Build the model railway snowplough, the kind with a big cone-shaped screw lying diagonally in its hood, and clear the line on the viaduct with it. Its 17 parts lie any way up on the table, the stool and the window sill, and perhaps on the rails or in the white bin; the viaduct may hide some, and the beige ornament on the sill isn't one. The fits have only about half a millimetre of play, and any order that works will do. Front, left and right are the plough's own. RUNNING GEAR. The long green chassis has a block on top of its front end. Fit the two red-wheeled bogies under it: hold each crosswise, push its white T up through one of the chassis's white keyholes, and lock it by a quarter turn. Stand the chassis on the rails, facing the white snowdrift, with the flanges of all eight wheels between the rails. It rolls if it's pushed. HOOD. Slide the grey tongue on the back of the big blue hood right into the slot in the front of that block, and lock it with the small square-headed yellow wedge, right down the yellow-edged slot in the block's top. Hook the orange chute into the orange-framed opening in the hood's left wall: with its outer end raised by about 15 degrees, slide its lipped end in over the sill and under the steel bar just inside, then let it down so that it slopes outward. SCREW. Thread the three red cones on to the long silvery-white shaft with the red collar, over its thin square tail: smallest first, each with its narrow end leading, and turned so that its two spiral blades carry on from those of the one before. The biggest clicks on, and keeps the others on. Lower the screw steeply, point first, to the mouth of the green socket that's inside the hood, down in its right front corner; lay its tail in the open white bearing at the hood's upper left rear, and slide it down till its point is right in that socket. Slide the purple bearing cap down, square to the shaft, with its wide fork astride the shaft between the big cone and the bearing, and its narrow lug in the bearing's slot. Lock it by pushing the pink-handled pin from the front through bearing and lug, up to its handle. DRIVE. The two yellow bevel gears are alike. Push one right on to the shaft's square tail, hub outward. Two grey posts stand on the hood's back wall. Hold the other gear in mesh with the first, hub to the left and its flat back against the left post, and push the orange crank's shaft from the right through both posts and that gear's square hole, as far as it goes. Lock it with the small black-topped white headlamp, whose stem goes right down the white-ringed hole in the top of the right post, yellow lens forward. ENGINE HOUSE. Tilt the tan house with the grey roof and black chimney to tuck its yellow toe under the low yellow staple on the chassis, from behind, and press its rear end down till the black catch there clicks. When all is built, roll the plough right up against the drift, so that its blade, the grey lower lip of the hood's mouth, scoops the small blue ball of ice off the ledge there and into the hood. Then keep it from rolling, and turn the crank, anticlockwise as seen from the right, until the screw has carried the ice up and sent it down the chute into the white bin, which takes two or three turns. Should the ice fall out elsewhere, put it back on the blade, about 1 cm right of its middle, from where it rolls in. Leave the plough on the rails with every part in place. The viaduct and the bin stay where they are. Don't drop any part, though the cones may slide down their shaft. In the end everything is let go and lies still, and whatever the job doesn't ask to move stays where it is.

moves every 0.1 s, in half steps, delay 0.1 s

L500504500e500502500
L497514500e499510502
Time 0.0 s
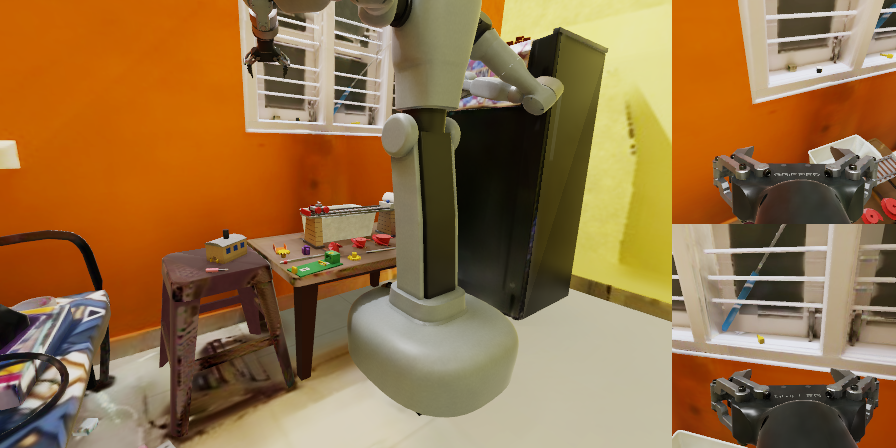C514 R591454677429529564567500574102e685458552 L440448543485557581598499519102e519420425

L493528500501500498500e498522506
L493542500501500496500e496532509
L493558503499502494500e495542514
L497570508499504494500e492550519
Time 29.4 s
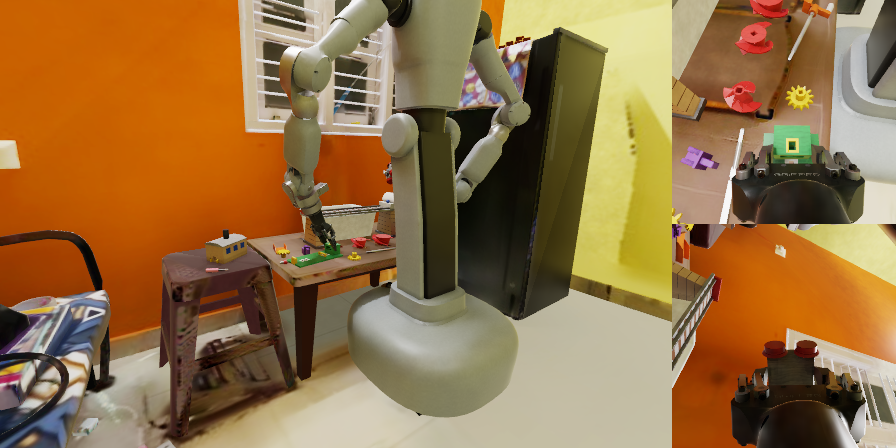C514 R557529591405475518516409462060e674469575 L497597534534588533568501427048e482454462

L503494500
hold
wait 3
L503498502498496496490e502502501
L514496515493490490490e501510508
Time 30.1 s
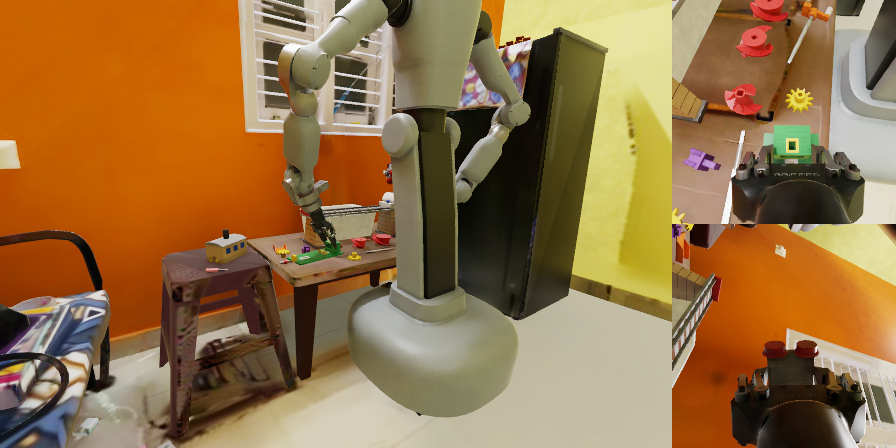C514 R557529591405475518516409462060e674469575 L497596534534588533568500427048e481454462

L531490532488480479490e504520518
L551476556486474468490e507528527
L568456573484470454490e510534534
L585428598486470444490e510538541
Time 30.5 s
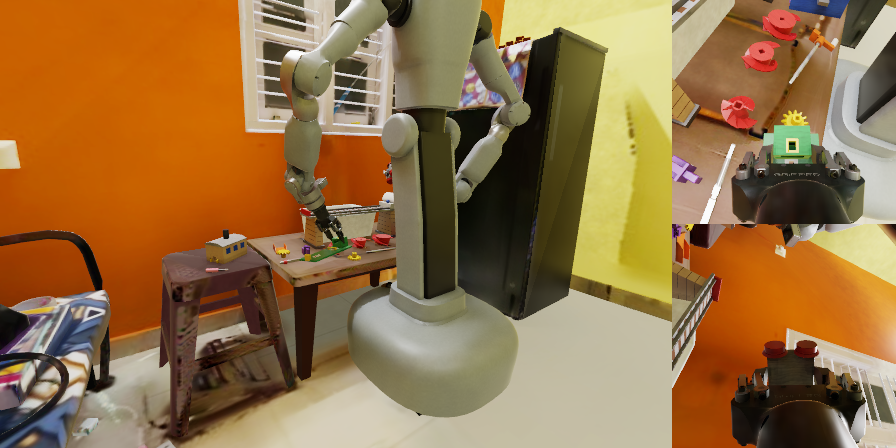C514 R557529591405475518516409462060e674469575 L506591541547583530577478440048e482457466

L592398615489472436490e509536546
L593366628494474429490e508536550
L578342632499478428490e508532550
L557332619503484431490e508528547
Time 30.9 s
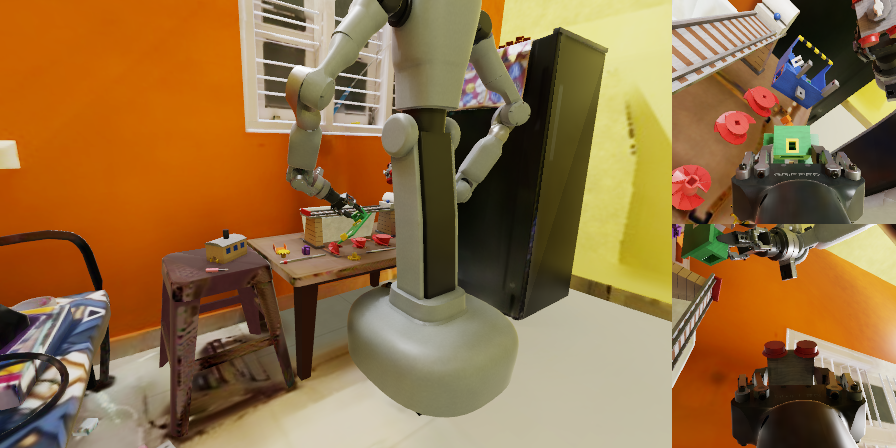C514 R557529591405475518516409462060e674469575 L526567565576554537565437458048e484464475

L536342602507488439490e506522543
L517372576508492454490e503516534
L506424543505496472490e502510521
L500472517503498490490e502504511
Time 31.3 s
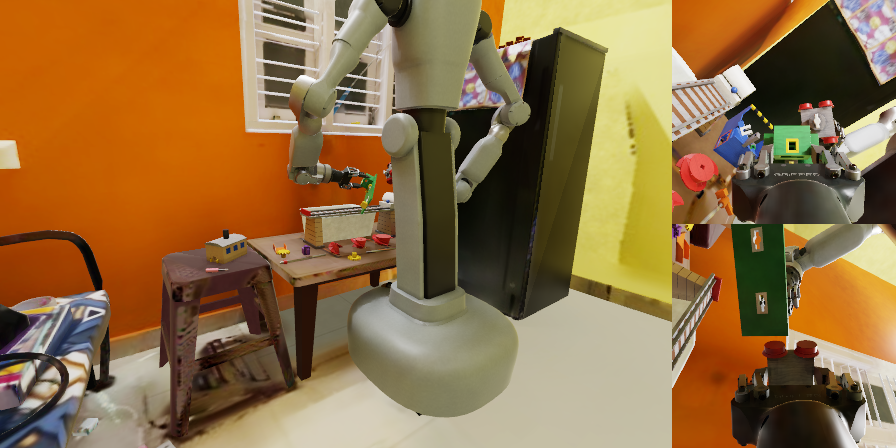C514 R557529591405475518516409462060e674469575 L533537584587519545539418459048e485469482

L500498503
hold
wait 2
L519478526496496485490e511510513
L549438572493486455490e530530534
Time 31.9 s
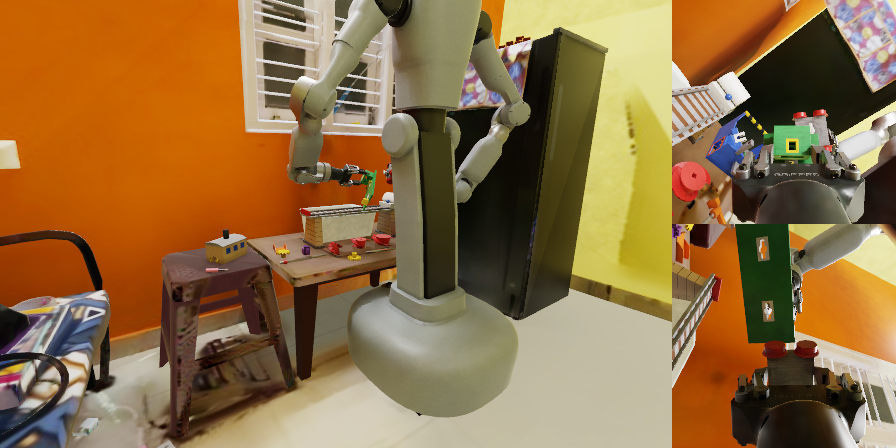C514 R557529591405475518516409462060e674469575 L534535586587515546536416459048e486470484

L556428579493486451490e535534540
L532468535497496476490e519516521
L501496506
L496502502
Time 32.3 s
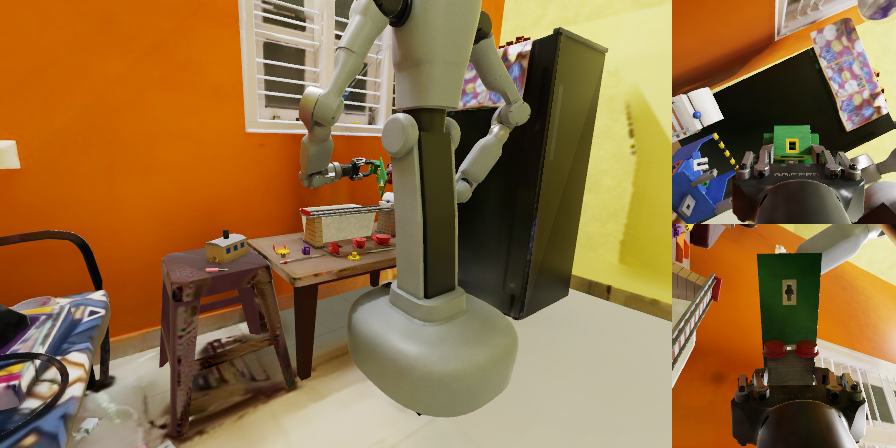C514 R557529591405475518516409462060e674469575 L542525596585496552517408464048e490474489

hold
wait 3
R494500498
R488500499499502502490
R488500499
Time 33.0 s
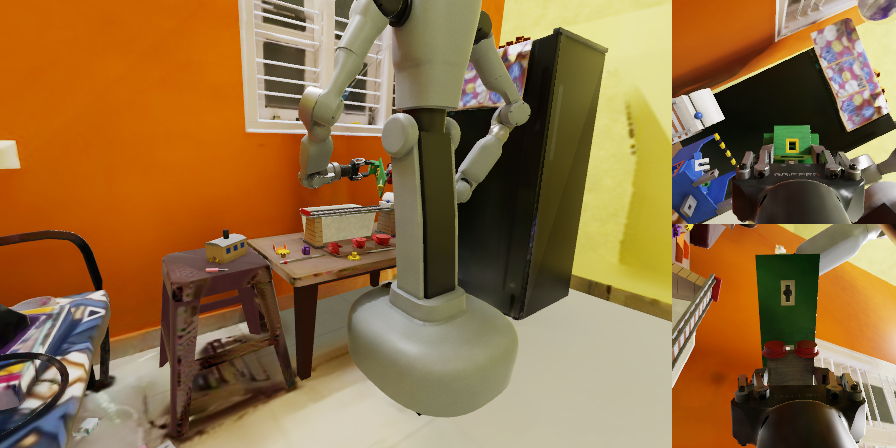C514 R556529591405475519516409462060e674470575 L541525597585496552518408464048e490474489

R487500501
R486500502502502501490
R490500500e492506477
R496500499e498504479
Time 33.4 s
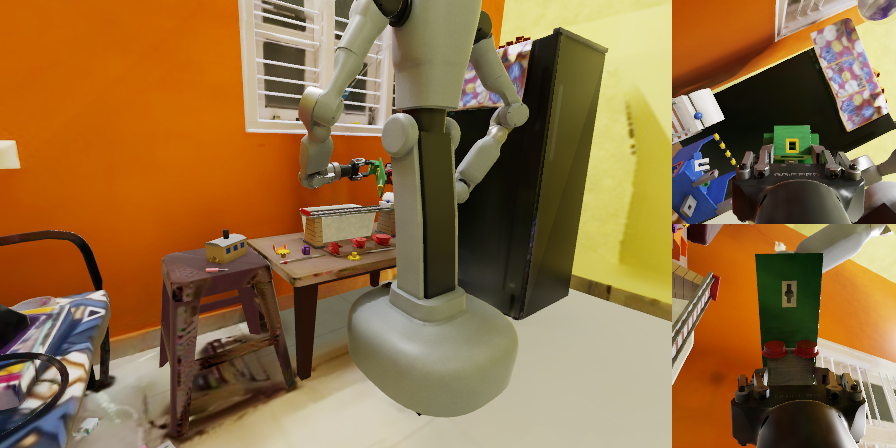C514 R554529590405474519517409462060e672471574 L541525597585496552518408464048e490474489

R502502504
hold
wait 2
R496500502
R493498503
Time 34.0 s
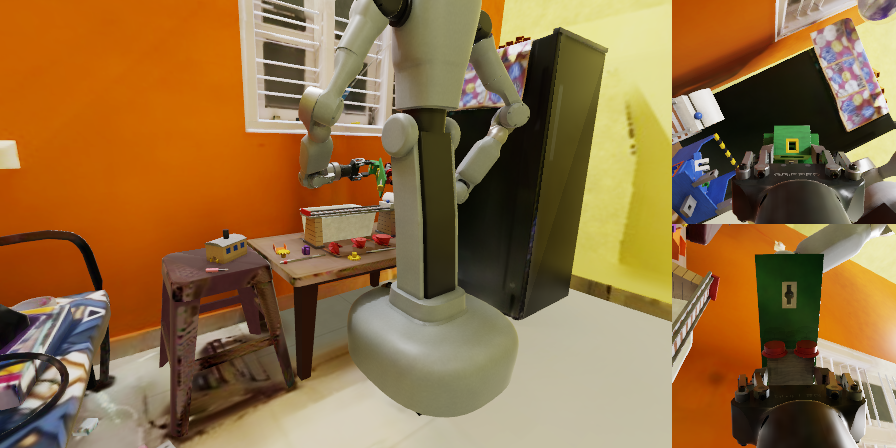C514 R553529590405474520517409461060e672471572 L542525597585496552518408464048e490474489

R493496503
R494496501
R496498502e498502486
R496498502e497502483
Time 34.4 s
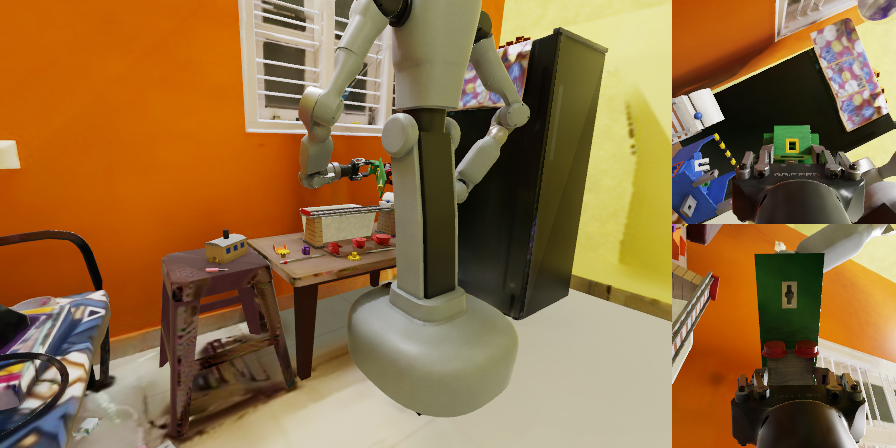C514 R553529590405474520517409462060e672471571 L541525597585496552517408464048e490474489

R496500502
hold
hold
hold
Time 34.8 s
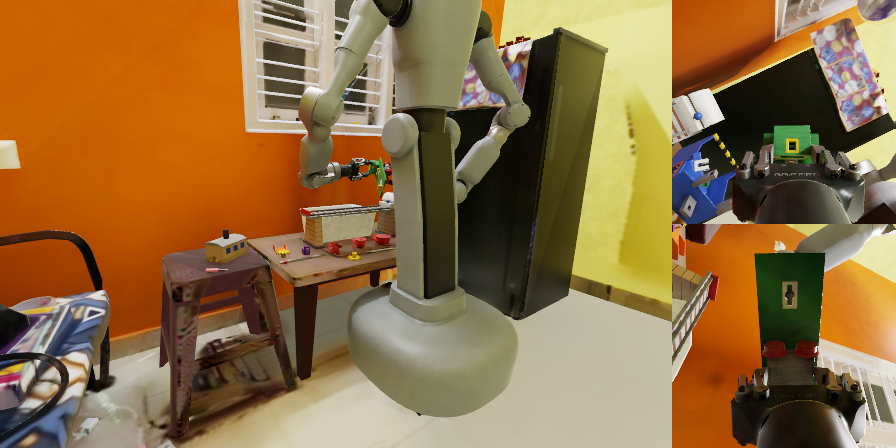C514 R552529591405474520517409462060e671472569 L541525597585496552517408464048e490474489

R499500502
R497498500
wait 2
R497500500e498500486
Re499502484
hold
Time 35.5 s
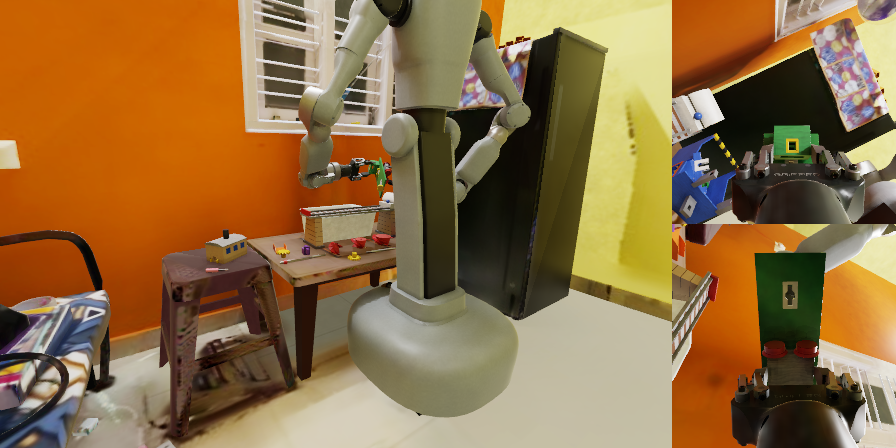C514 R551528591405474519517409461060e671472568 L541525597585496552517408464048e490474489

hold
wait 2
R497500500498502499490
R496498502
R494496501500500497490
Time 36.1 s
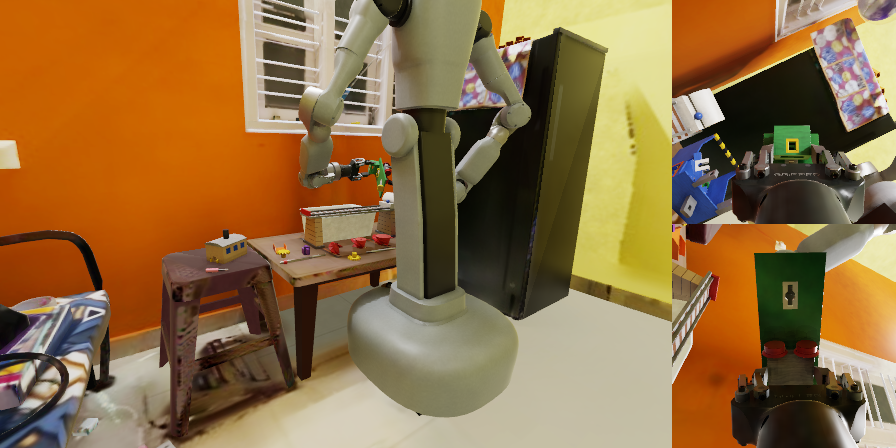C514 R551529591405475520516409462060e671472567 L541525597585496552518408464048e490474489

R494498501
R497498500
R497498500
R494498501
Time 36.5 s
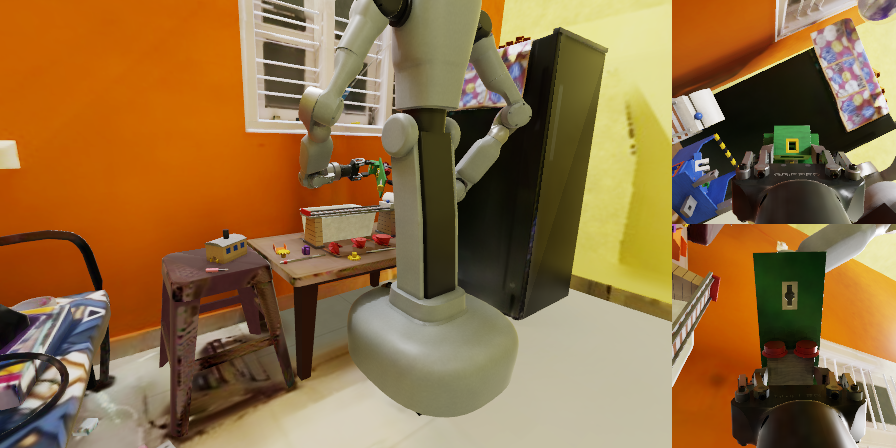C514 R550528591405476520515409462060e672472567 L541525597585496552518408464048e490474489

R493498500
R493498500
R492498501
R493498500
R494498501
R494498501
R494498501
R494498501
R494498501
R496498499
R496498499
R497498500
R497498500
R496498499
R496498499
R497498500
R497498500
hold
R496498502
R496498502
R496498502
R494498501
R494500501
R493500500
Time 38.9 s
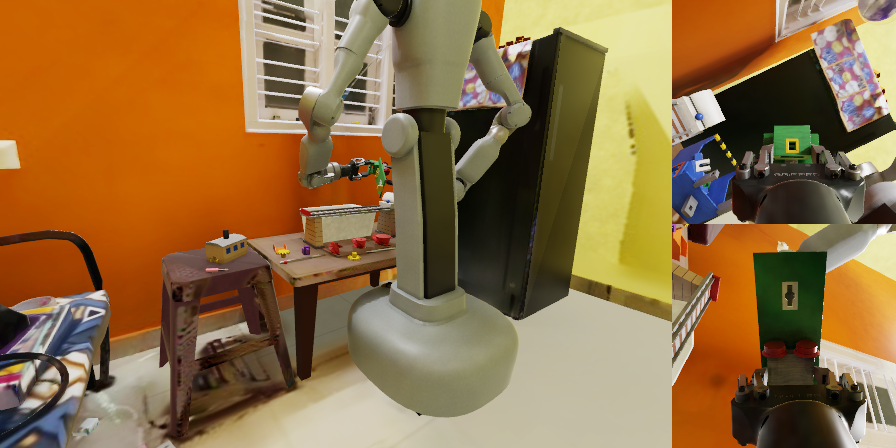C514 R549528591405476520515409462060e672472568 L541525597585496552518408464048e490474489

R493498500
R494498501 L504498498
R494498501 L504498498
R494498501 L504498498
R494498501 L506498499
R494498501 L506498499
R494498501 L506498499
R494498501 L506498499
R494498501 L506498499
R494498501 L506498499
R494498501 L506498499
R494498501 L506498499
R494498501 L506498499
R494498501 L506498499
R494498501 L506498499
R494498501486496500490 L506498499
R496500502472494497490 L506498499
R499498502468494497490 L508498499
R499500502465496497490 L508498499
R500500500465496497490 L508498499
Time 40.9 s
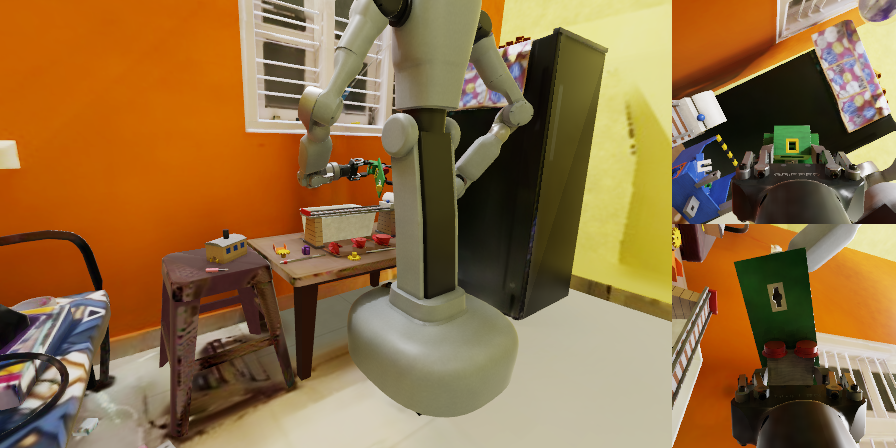C514 R548529591404481521515403481060e674470569 L540525597585496553518409464048e490474489

R500500500465496497490 L510498497
R500500500465494497490 L510498497
R500500500465494497490 L510498497
R500500500466494496490 L510498497
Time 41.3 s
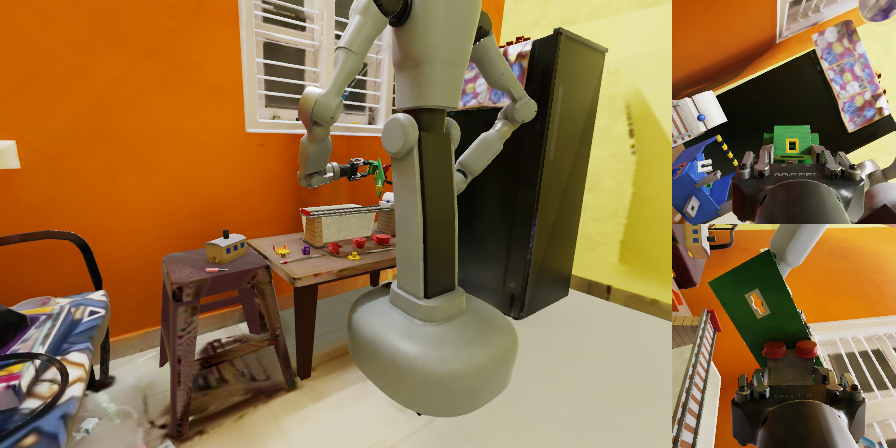C514 R548529591403488521514401508060e678467570 L540525597585497553518409464048e490474489

R500500500466496496490 L510498497
R500498500467496498490 L510498497
R500500500467494498490 L510498497
R500500500468494497490 L510496497
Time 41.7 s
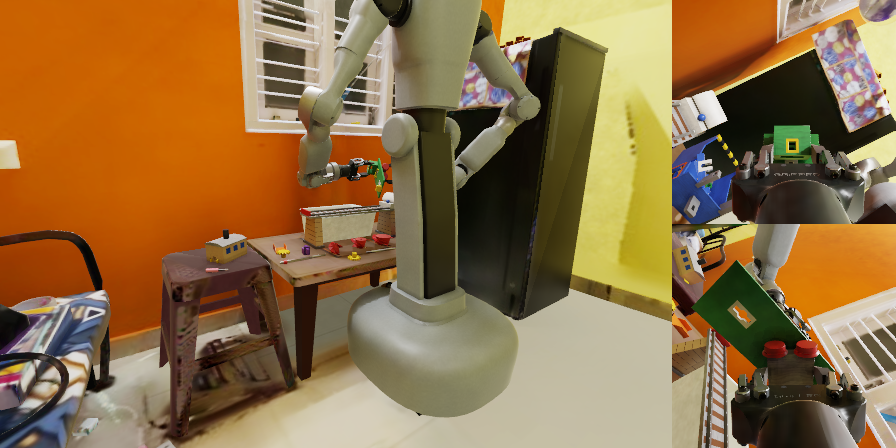C514 R548529591402496520511406534060e681464572 L540525597585497553519408464048e490474489

R502498501466494496490 L510496497
R502498501465494497490 L510496497
R502498501467494498490 L510496497
R502498501468496497490 L508496499
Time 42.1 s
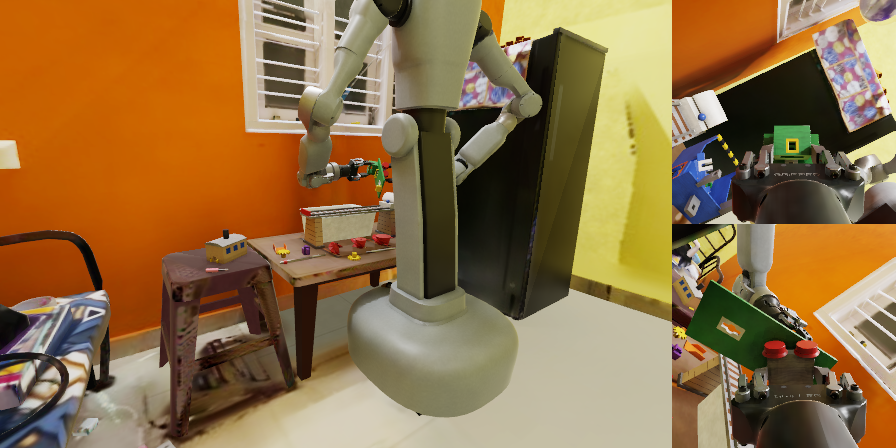C514 R548530591401502516507418557060e684461574 L540526597585497553519408464048e490474489

R500498503468496497490 L508496499
R500498503467494498490 L507496500
R500498503467494498490 L507496500
R500498503468494497490 L507494500
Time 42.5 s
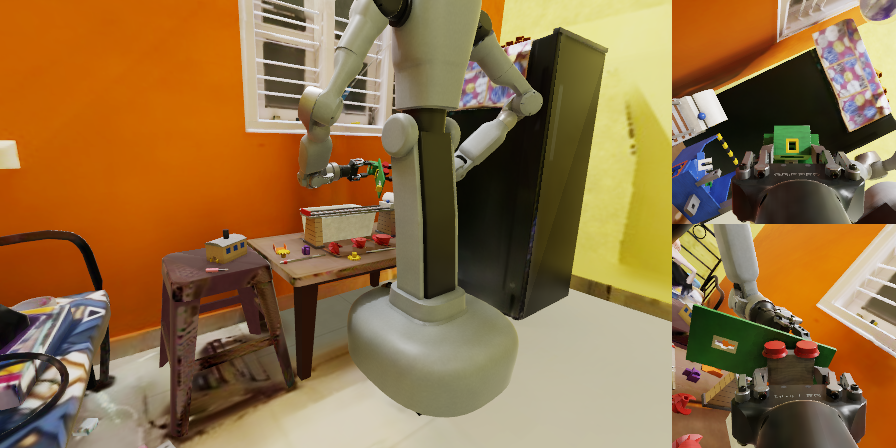C514 R548530591401507511503436577060e685459578 L540526597585497552518408464048e490474489

R499498502468494497490e503488544 L506496499
R500500503468494497490e501488547 L506496499
R499500502467494498490 L506496499
R499500502483498500490 L506496499
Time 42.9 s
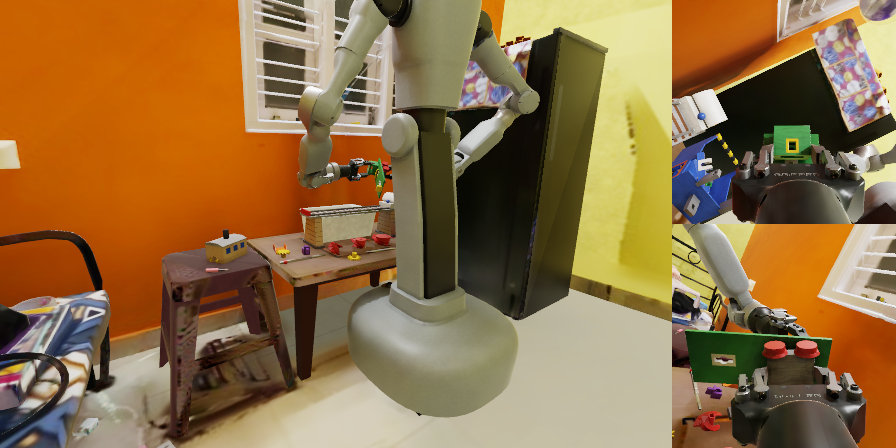C514 R548530591401511504499458591060e686457584 L540526597585497552518408464048e490474489

L506496499
L506496499
L506496499
L506496499
L506496499
L506496499
L506496499
L506496499
L506496499
L506496499
L506496499
L506496499
R500500503500500500514 L506496499
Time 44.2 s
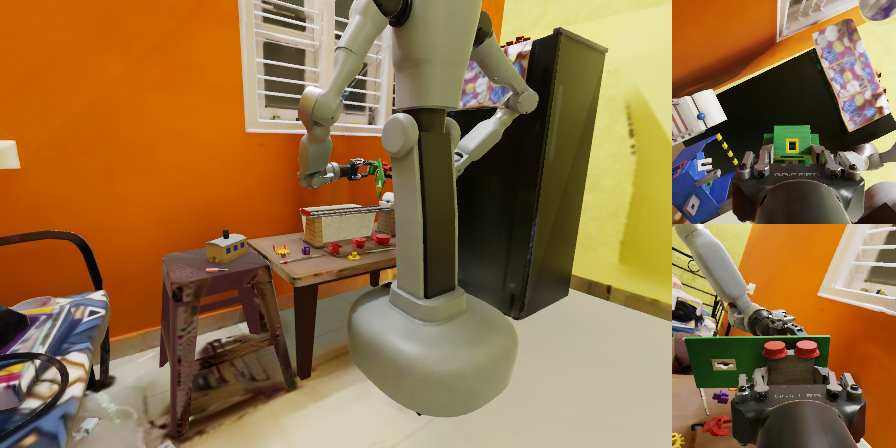C514 R548530591401511503498461592060e686457586 L540526597585497552518408464048e490474489

R500500503500500500513 L506496499
R500500503500500500511 L504496501
L492502504
L492502504
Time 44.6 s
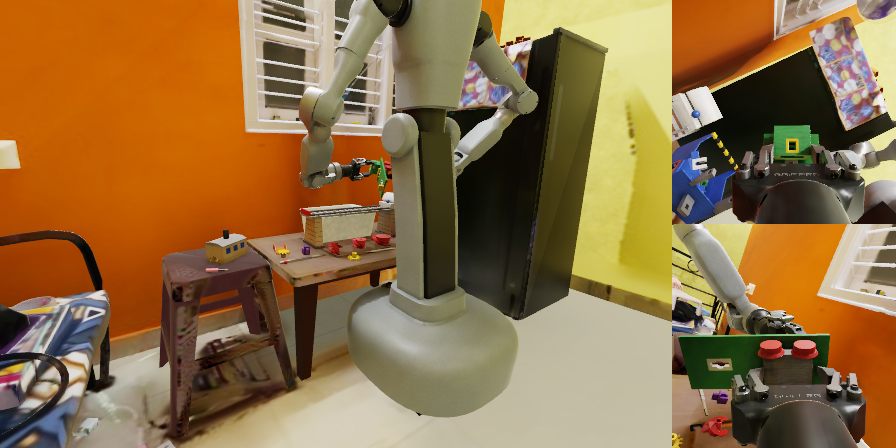C514 R548530591401511503498461592071e686457586 L543525596586495551517408464048e490474489

L492502504
L492500504
L492500504
L492502504
R517500500 L490502503
R531498498 L490502503
R526500499 L490502503
R520498500 L490502503
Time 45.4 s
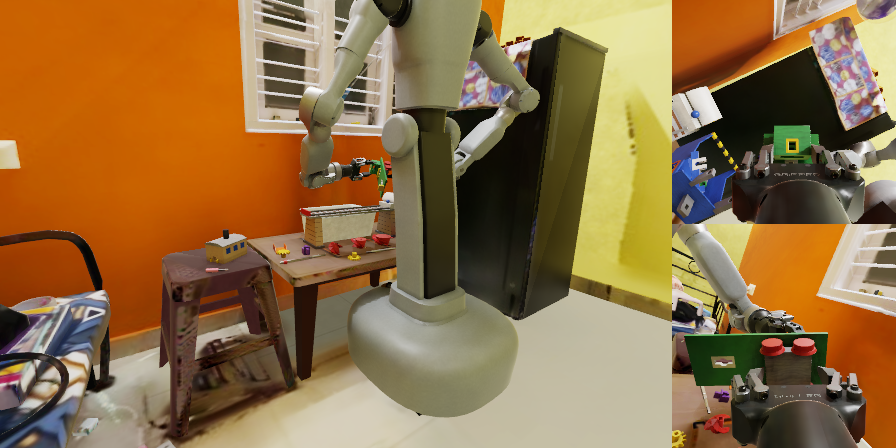C514 R552530591401511503498462592071e688455587 L543525596586495551517408464048e490474489

R520496502 L490502503
R524498500e509482519 L493502503
R519498501e508484520 L496502502
R514498498 L496502502
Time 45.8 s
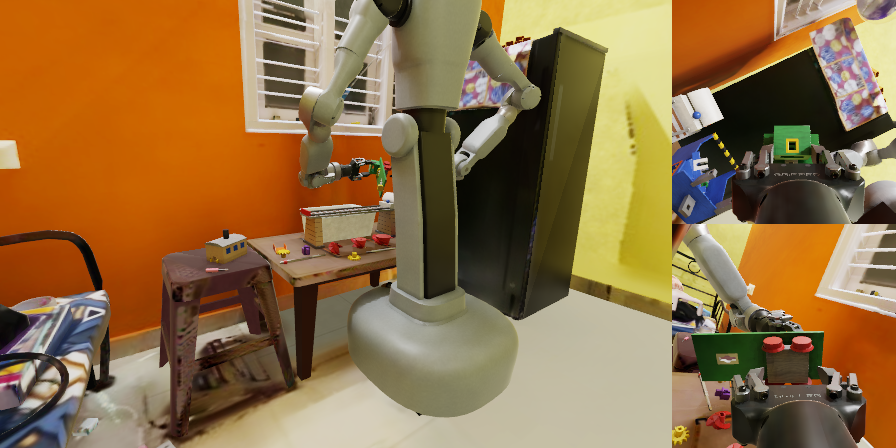C514 R556530591401511503499462592071e689452588 L542525596585496552517408464048e490474489

R513496499
R516498499
R517500497
R508500499
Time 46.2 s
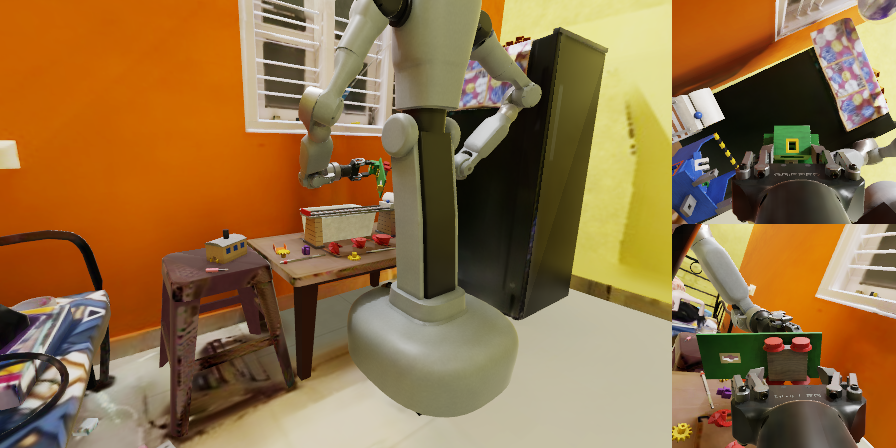C514 R559529591401511503498461592071e690450590 L542525596585496552517408464048e490474489

Re499494512
Re499496512
hold
hold
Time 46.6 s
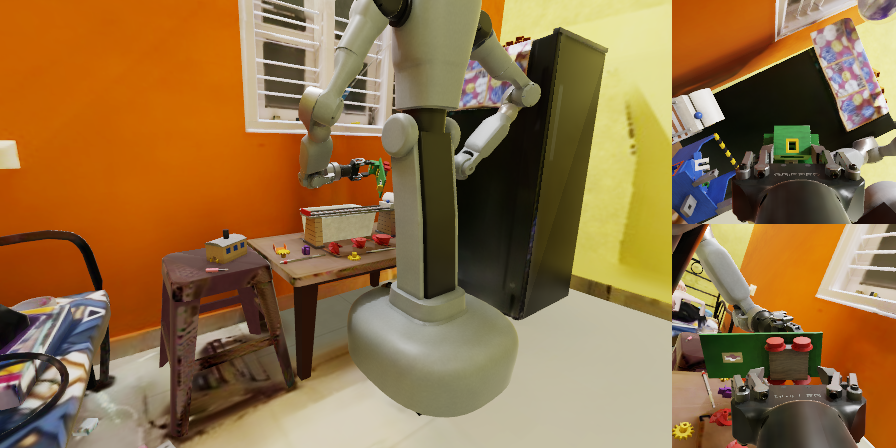C514 R559529591401511503498462592071e690449591 L541525596585496552518408464048e490474489

hold
R506510529501500488505
R513520558499500477506
R513516571502498477500
R505506548502498487500
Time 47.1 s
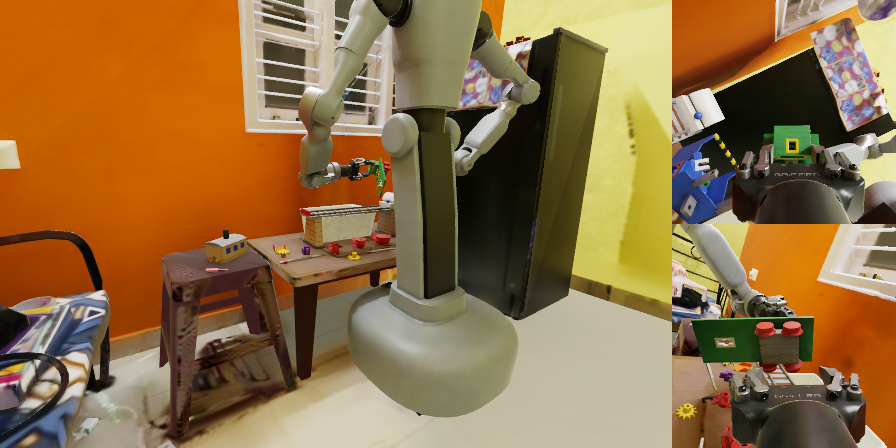C514 R562533598403523503494463593076e691446595 L541525597585496552518408464048e490474489

R506508546500498486500
R511518557498496479500
R512516573502496477500
R506506551504498488500
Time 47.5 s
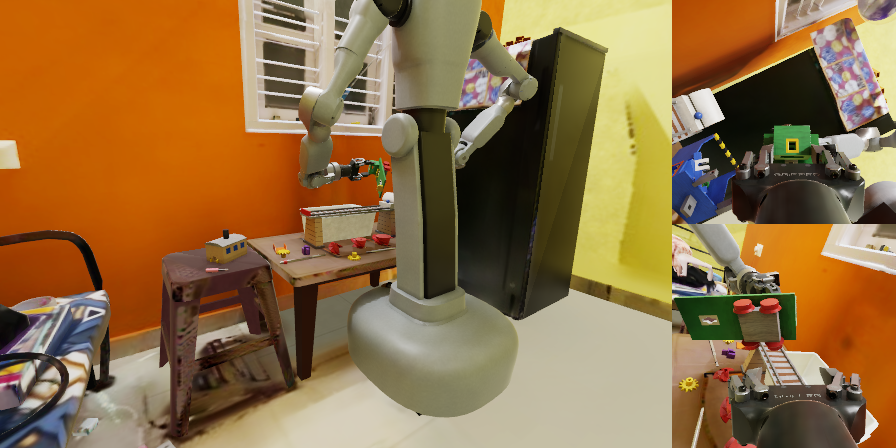C514 R564537609407536501487465593077e692440602 L541525597585496552517408464048e490474489

R507506545503498485500
R516518553500496476500
R514510566503496478500
R516508568506496475500
